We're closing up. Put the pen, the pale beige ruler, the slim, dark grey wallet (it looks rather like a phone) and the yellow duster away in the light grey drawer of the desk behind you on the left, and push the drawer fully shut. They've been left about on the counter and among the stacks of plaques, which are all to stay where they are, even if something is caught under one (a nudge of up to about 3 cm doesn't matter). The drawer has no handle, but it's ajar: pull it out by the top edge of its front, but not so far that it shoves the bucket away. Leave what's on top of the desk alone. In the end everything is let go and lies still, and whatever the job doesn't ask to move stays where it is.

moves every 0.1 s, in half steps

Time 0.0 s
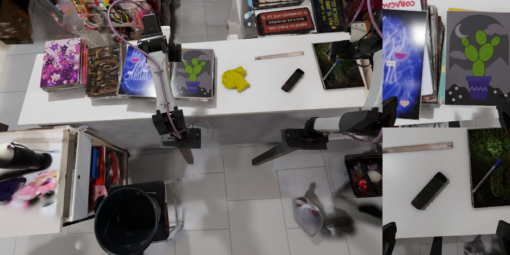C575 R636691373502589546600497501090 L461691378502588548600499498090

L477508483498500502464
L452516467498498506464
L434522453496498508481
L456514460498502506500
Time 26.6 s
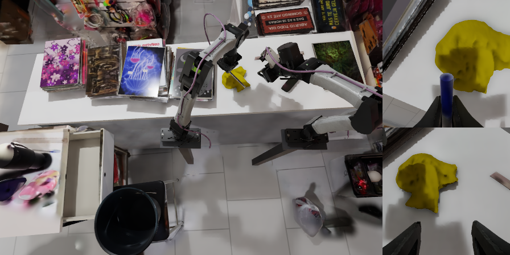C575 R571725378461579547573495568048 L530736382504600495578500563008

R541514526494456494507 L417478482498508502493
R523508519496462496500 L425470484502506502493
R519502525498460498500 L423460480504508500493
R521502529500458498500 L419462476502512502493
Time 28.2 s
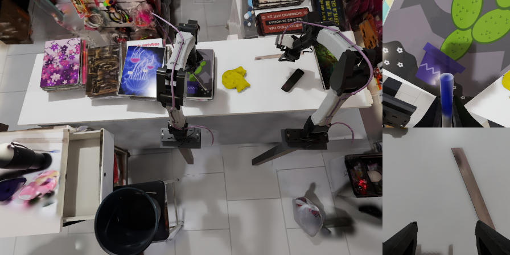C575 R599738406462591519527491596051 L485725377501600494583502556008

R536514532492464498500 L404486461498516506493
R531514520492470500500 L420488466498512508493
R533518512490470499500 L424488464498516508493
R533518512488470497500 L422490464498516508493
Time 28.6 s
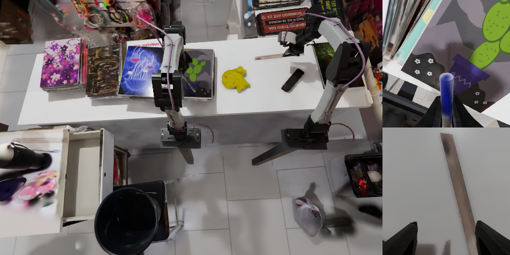C575 R606741414464592514513491599051 L472724375500600494585503553008

R541522524488468495500 L408490459496516506493
R535520512488474495500 L422488464498514508493
R532526502486478497500 L428490460496516508493
R530528498486480497500 L426490458496516506493
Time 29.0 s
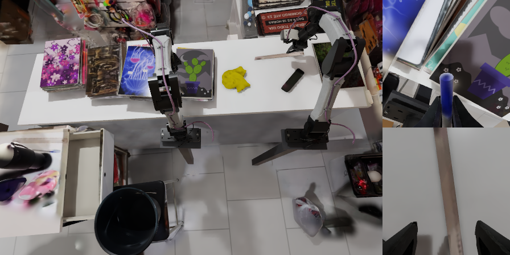C575 R612744421467594509502491600051 L460723372498600494586505551008

R532532508488480499500 L414492454496516506493
R526528501488484499500 L428492456496514506493
R522532495488488501500 L434492453496516506493
R518532491488490503500 L435494449496518506493
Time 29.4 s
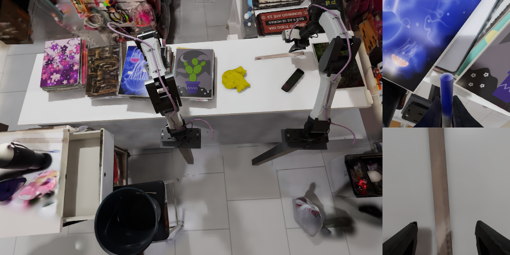C575 R616749425469595506495493600051 L448723368497600493587506548008

R518538497490492503500 L423494442498516506493
R514532495490494503500 L438494451498514506493
R512534493490496503500 L443494449498516506493
R507532490490496505500 L441494447498518506493
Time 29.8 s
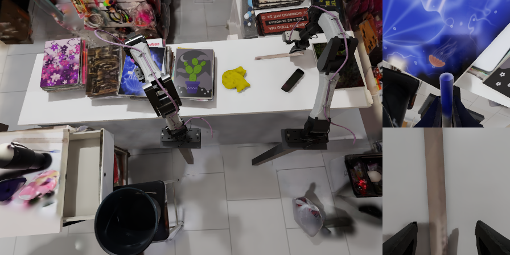C575 R619754427469595504493494600051 L437723362496600492589507546008

R506536492492498506500 L431496436498516508493
R504530492492498506500 L445494447500514508493
R502530492494498506500 L451498445500516508493
R500530492494498506500 L449500441500518508493
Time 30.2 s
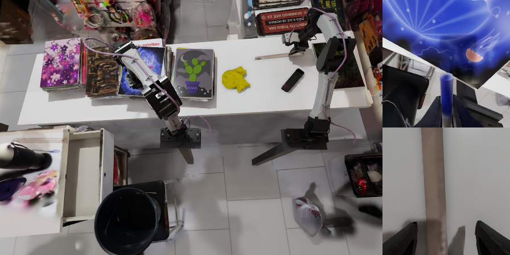C575 R620758427469595503493495600051 L427723354495599491590508543008

R500532492496500506500 L440504431500516508493
R501530488494500506500 L451502443500514508493
R501534484492500506500 L455506446500516508493
R499532484492500506500 L455510442500518508493
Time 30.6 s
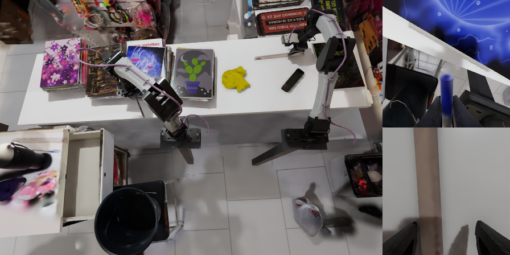C575 R620760429470595504493493599051 L419725346494599491591509540008

R499536482490500505500 L447514431500516506493
R499536480490500505500 L457510444500514508493
R499530480490500505500 L457512448500516508493
R497522480490500505500 L457518444498518508493
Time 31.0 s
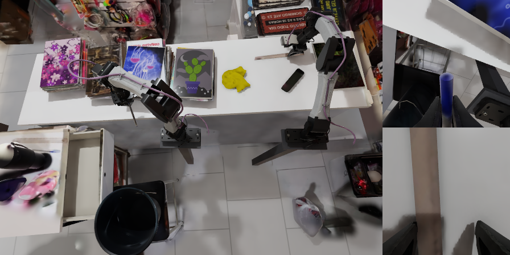C575 R620763429470595504493493599051 L411727336492599491592510538008

R497518480490500505500 L449522433498516508493
R497516480490500505500 L459518444498514508493
R497516480490500505500 L457520448498516508493
R497516480490500505500 L453524445498516506493
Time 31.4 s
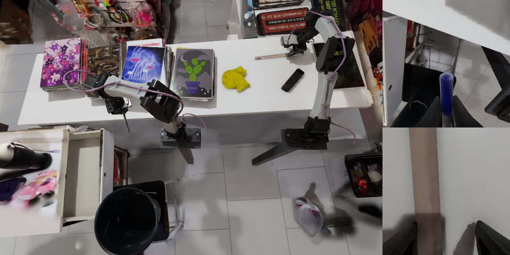C575 R620764429469595504493493600051 L404730327489599491593513534008

R497512482492498506500 L445530433498516504493
R497512482492498506500 L459526446498514504493
R497512484492498504500 L459526450498516504493
R497508490494500502500 L457526448498516504493
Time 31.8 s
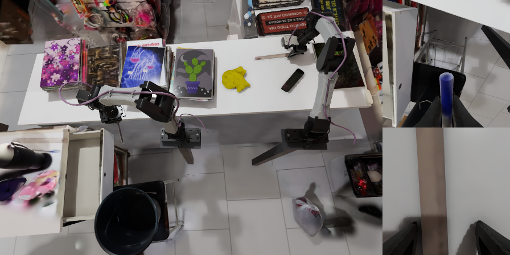C575 R621764427467595502493496600051 L397734318488599490594514531008

R494506492 L447530437498514504493
R496506496 L457524448498512504493
R498504498 L452518451500514506493
R498506498 L447514449500516508493
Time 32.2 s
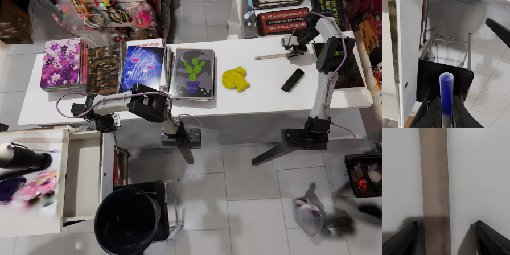C575 R620764427467594501493497600051 L391739309489599489595513528008

R500504498 L437518439499514510493
R500504498 L446512451499512510493
R502504498 L446512455501514510493
R502504498 L442510451501514510493
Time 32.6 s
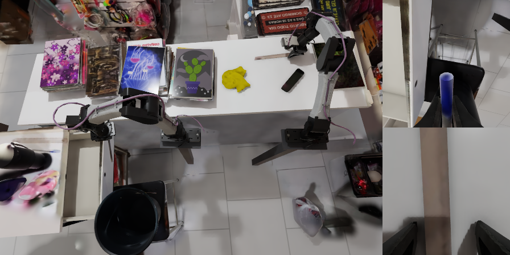C575 R620764426467594501493497600051 L384742300488599489596514525008

R502504498 L435516439502514508493
R502504498 L446512451500512508493
R502504498 L448512453500512508493
R502504500 L446512451502514508493
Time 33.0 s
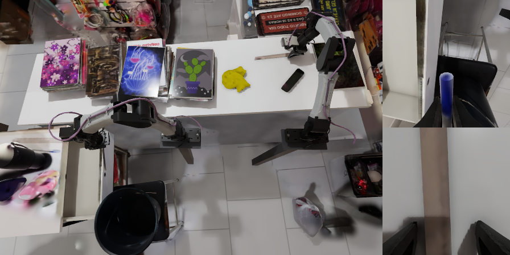C575 R620764426467594501493497600051 L376746291486598489596516521008

R502504500 L437516441502512508493
R500504498 L451514449500510508493
R502504498 L452514451500512506493
R502504500 L448512451502514506493
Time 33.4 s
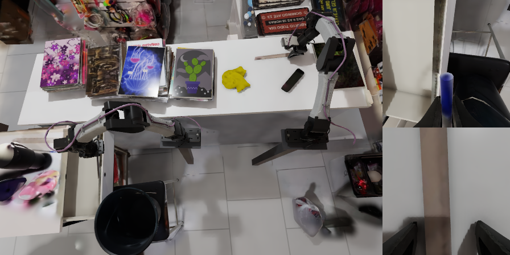C575 R620764426467594501493497600051 L369749282484598489597518518008

R502504500 L439516439502512508493
R502504500 L457516448502510506493
R502504498 L459516450500510504493
R502504500 L452514451500512504493
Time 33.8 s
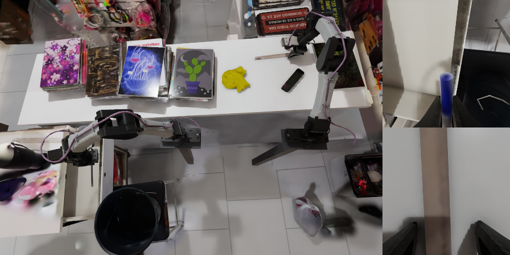C575 R620764426467594501493497600051 L361753273482598489597519515008

R502504498 L441518441502512506493
R502504498 L460516452502510504493
R502504500 L466524454502510502493
R502504498 L464530456502510500493
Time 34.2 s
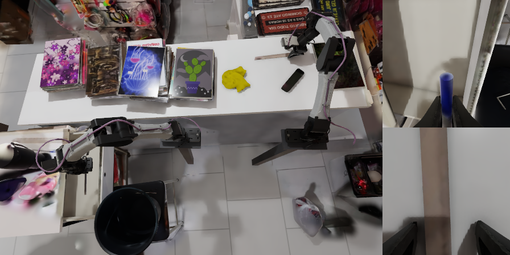C575 R620764426467594501493497600051 L354756265480597489597521513008

R502504498 L452536451502510502493
R502504498 L458554454502510502493
R502504498 L470566460502508500493
R500504498 L473570471504508500493
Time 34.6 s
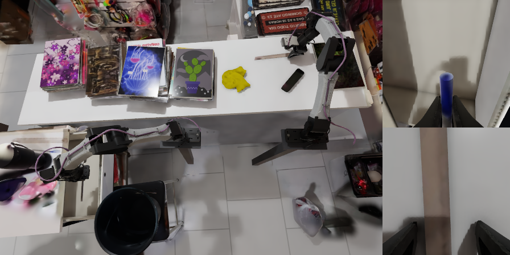C575 R620764426467594501493497600051 L347764257480597489597521510008

R500504498 L473574479502506502493
R502504498 L473576485502504506493
R502504498 L473578487502504506493
R502504498 L475556487502504508493
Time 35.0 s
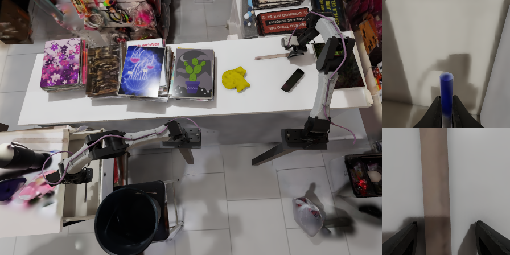C575 R620764426467594501493497600051 L345779255482598490598519508008

R502504498 L471558486499502512493
R502504498 L467560486499502518493
R502504498 L463570486499502520493
R502504498 L463584488501502526493
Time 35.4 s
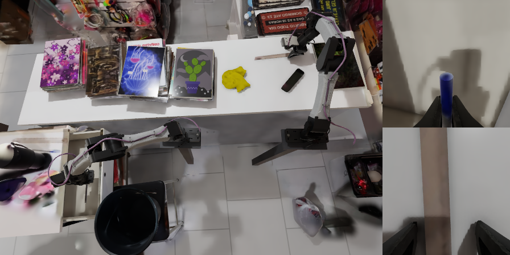C575 R620764426467594501493497600051 L340789253475596489596526507008

R502504498 L462592490500502530493
R502504498 L466574492501502528493
R500504498 L460560490498502530493
R502504498 L456548492498502532493
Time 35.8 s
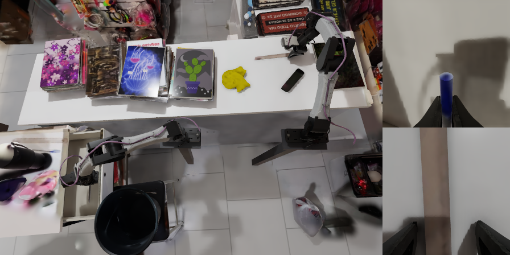C575 R620764426467594501493497600051 L336801253465593489593535507008

R502504498 L460536492499502526493
R502504498 L470532494501500520493
R500504498 L482520497501500512517
R502504500 L484504495501500510517
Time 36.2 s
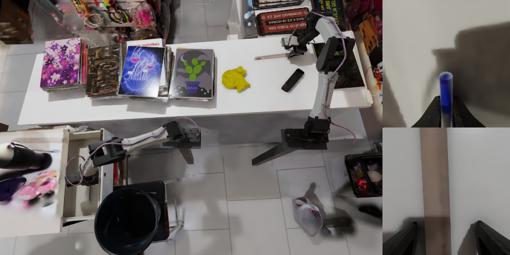C575 R620764426467594501493497600051 L334807253460591489591541506010

R502504498 L484492493501500510514
R502504498 L490496495502500506500
R502504498 L492498498502500506500
R502504498 L492498496502500506500
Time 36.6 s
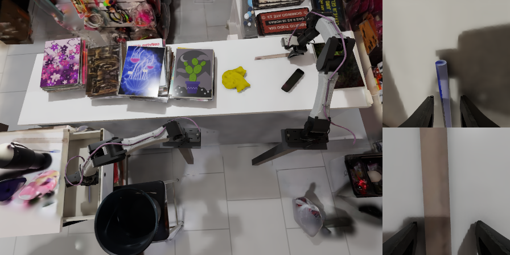C575 R620764426467594501493497600051 L333806253458590489590543506023

R502504498 L508472498502500494500
R500504498 L526446499503498482500
R500504498 L538424502503498472500
R502504498 L538394500501500472500
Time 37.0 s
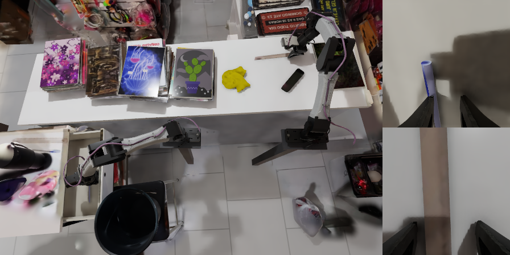C575 R620764426467594501493497600051 L336806254464593492593536507023

R502504498 L534370496497500476500
R502504498 L534360496497500478500
R502504498 L534362496497500482500
R502504498 L536370500497500486500
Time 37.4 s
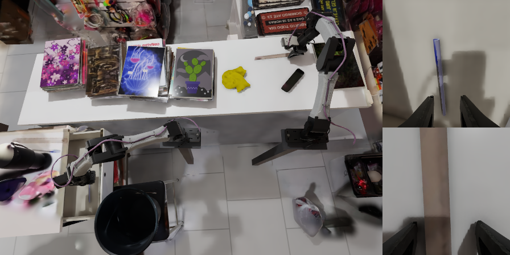C575 R620764426467594501493497600051 L340789254474596492596527508023

R502504498 L540382502497502488500
R502504498 L536404502497502490500
R502504498 L536418502497502490500
R502504498 L536432502497502490500
